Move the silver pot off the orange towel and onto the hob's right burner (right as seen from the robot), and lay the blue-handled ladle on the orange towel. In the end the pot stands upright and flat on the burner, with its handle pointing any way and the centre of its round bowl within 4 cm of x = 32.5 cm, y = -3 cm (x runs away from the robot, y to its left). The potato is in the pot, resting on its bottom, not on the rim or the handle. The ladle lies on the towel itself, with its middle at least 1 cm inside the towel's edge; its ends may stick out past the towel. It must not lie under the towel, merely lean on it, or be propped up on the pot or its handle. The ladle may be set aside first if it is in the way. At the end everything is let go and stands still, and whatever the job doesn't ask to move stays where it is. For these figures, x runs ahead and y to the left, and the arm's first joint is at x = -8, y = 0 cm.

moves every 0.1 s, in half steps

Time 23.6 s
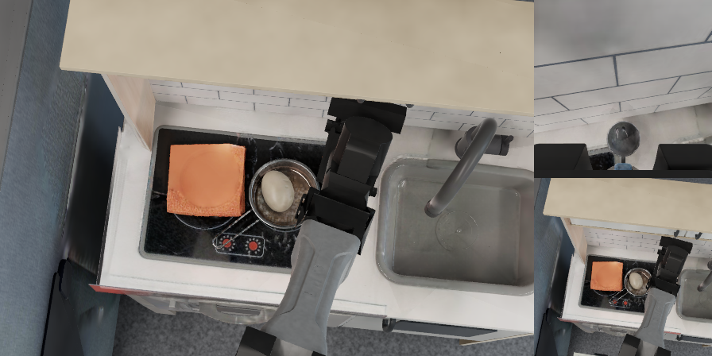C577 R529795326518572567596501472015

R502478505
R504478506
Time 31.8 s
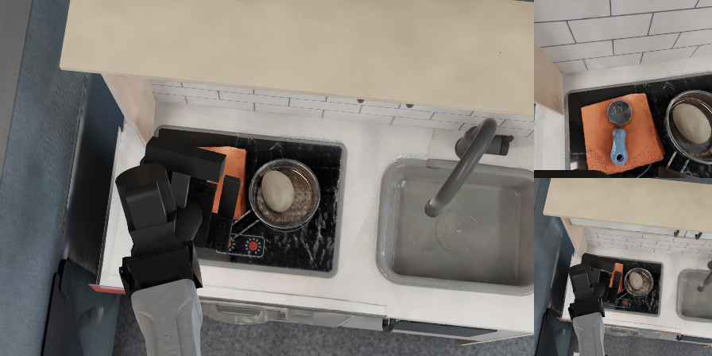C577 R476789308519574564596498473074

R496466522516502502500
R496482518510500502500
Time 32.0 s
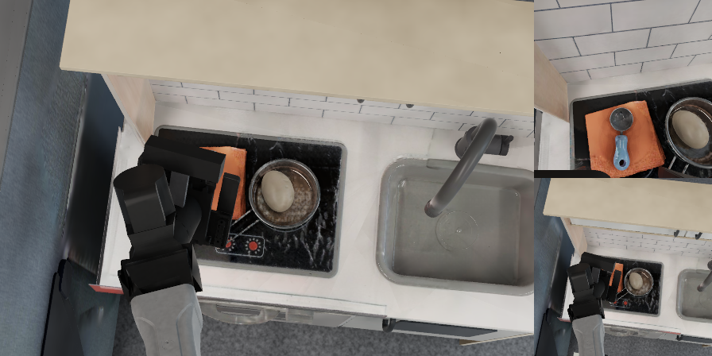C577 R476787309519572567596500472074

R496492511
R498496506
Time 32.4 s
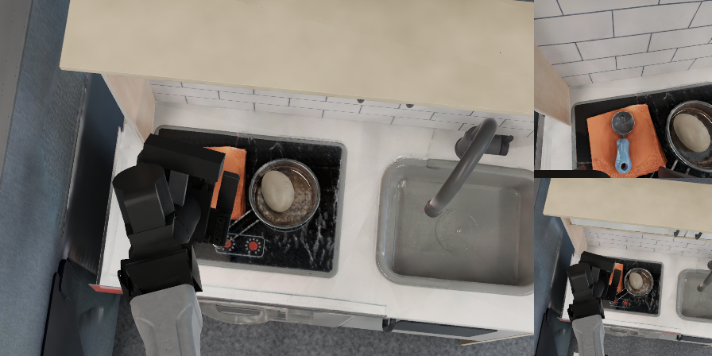C577 R475786310519571568596500472074

hold
hold
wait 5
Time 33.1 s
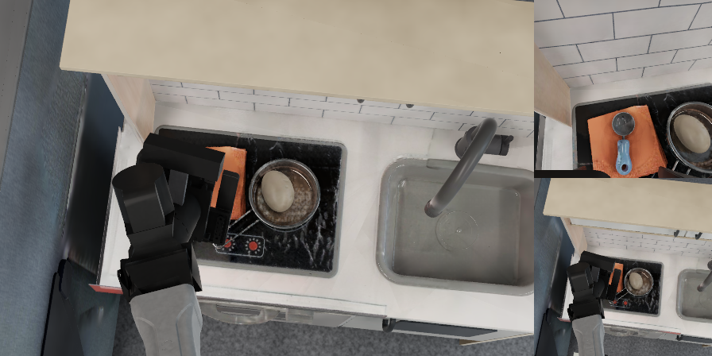C577 R475786310519571568596501472074

hold
hold
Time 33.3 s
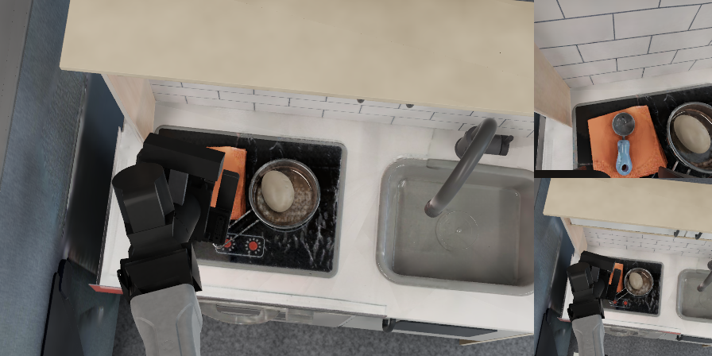C577 R475786311519570568596501472074

hold
hold
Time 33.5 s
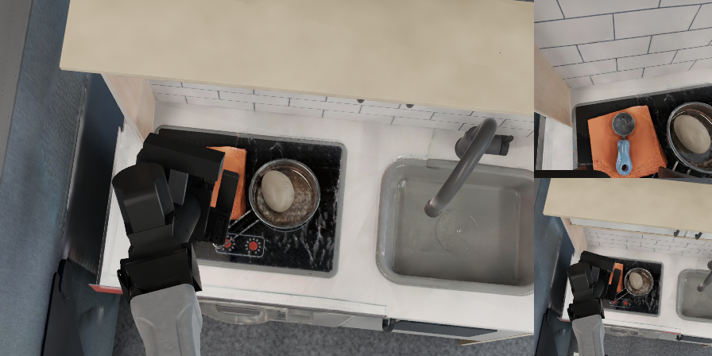C577 R475786311519570568596501472074

done
